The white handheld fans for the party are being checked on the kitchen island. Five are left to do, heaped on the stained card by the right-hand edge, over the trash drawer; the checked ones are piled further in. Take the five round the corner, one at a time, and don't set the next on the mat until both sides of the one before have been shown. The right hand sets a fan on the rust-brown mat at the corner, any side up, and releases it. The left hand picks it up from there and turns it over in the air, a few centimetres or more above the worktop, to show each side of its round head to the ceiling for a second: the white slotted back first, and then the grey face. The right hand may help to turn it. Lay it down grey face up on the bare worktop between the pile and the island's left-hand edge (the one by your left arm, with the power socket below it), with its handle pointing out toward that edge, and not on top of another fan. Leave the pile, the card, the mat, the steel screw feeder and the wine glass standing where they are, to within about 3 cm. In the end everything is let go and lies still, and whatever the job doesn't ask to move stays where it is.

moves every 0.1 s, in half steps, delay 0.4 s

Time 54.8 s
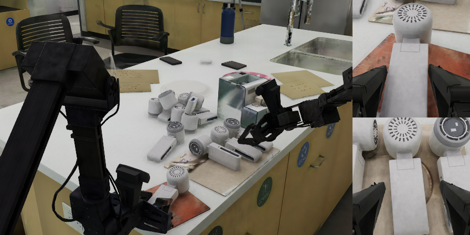C525 R550627495443558558568493573061 L492632432544521587589503454046

L500532482494502503490
L500532480494504503490
L502534480492504503490
R498506500 L500536480492504503490
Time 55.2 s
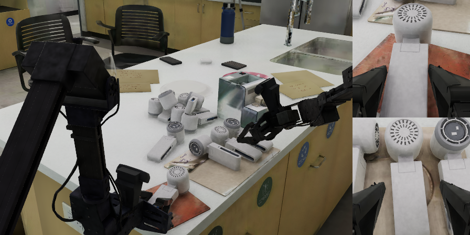C525 R549626495443558558568493573061 L492632432544521587589503454046

R496510502 L500538480492502503490
R493520507 L498540482494502503518
R487532509498502500500 L500538482494504503518
R484546512 L500534482494504503515
R482556512 L500534480492502503500
R484554512 L498536480490504503500
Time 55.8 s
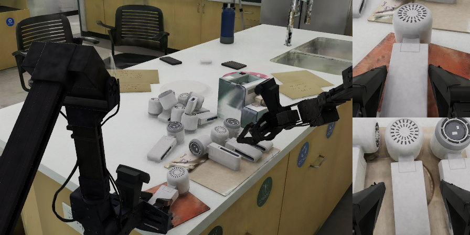C525 R549626495443557559568493573061 L492633432544521587589503454047

R487550510 L497538477490506503500
R491540509 L495544473485508504500
R495532505 L489548473483508504500
R500526504 L487550470482508502500
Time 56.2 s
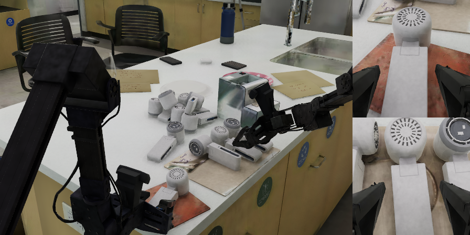C525 R546631497444558559568493573061 L493633432545520587589503454062

R502522502 L487546470484508502500
R500520502 L491542473486504502500
R500520502 L493540475488502503500
R500518500 L495538475490502501500
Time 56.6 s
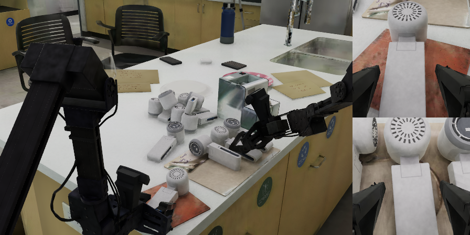C525 R544635498444558559568493573061 L493635431548523584587502450062

R500520500 L497536475490502501500
R500520500 L495536475490502503500
R500518500 L495538475490502503500
R500518500 L495536475490502503500
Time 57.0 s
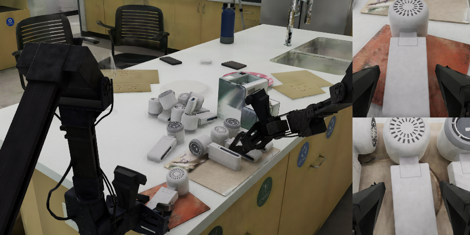C525 R544635498444558559568493573061 L492635431549524584586501449062

R500518500 L495536475490502503500
R500518500 L495536475490502503500
R500518500 L495536475490502503500
R500514500 L495536475490502503500
R500508500 L494532479490502503500
R500504500 L495520487494500501500
L497510494
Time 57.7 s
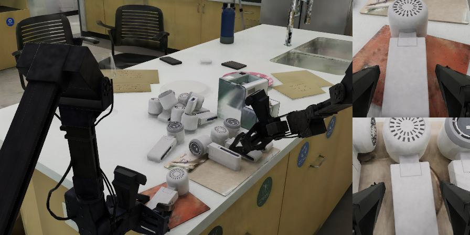C525 R544636498444558559569493572061 L492636431550525583586501449062

L499508494
L499508494
L499508494
L499508494
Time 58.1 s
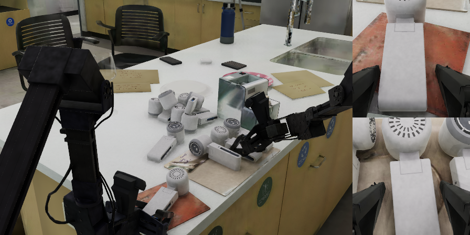C525 R544637498444558559569494572061 L492639429550528582585500448062

L499508494
L499508494
L499508494
L499508494
L499508494
L498506496
L499508494
L498508496
L498508496
L499508494
L498506496
R500500500500502498460 L498506496498500500460
R500502500500502498460 L498508496498500500460
R500500500500500498460 L503508494498502500460
R500500498500500500460 L503508492498502500460
R500500500500500500460 L503506494498502500460
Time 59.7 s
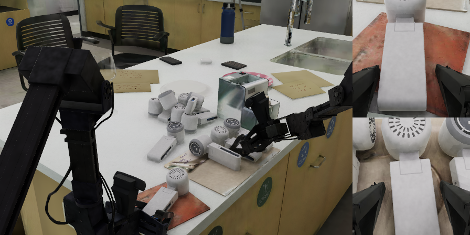C525 R544637498444558559569493572048 L491639429549528583586500449048

R500500498500500500460 L505508493496502500460
R500488496 L501494492
R502474496 L501482490
R503446494 L491452493
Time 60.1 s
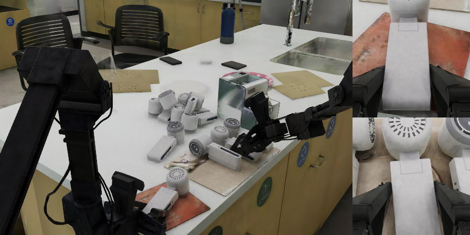C525 R544637499444558559569493572046 L491639429549527583586500449044

R503418492 L482426500
R503394494 L459402525500498500490
R502384496 L438396543
R502396496 L420406561500496504490
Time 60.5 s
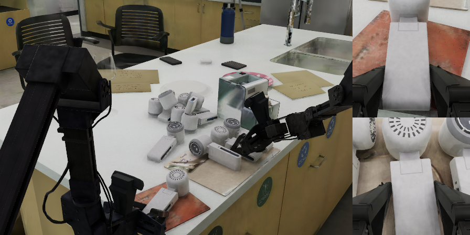C525 R545637497444559558569494572046 L491638427550531581585499448044

R502412496 L409422570497494506490
R504442497 L412438582497496508490
R502462498 L413450590499498508490
R504472500 L421456587499498506490
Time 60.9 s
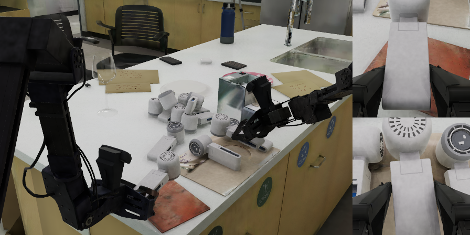C525 R545622496444559558569494572046 L481623432549533581586497449044

R504474500 L426460582501498506490
R504474500 L444462566503498506490
R504472502 L460468552503500504490
R504472502 L478476532
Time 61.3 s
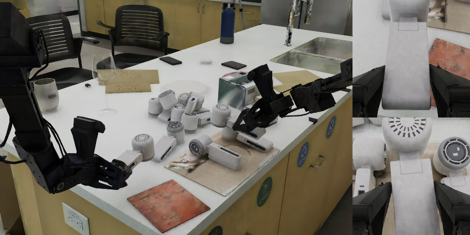C525 R545618496444559558568493573046 L466618444546540580587496452044

R504472502 L491482521
R504472502 L496486516
R504472502 L498486514
R504472502 L498488514
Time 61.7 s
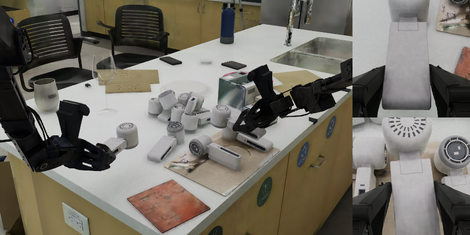C525 R545618496444560558568493573046 L458615452544542579588498452044

R504478502 L498488514
R504490502 L498486514
R504498500 L498486514
L498486514
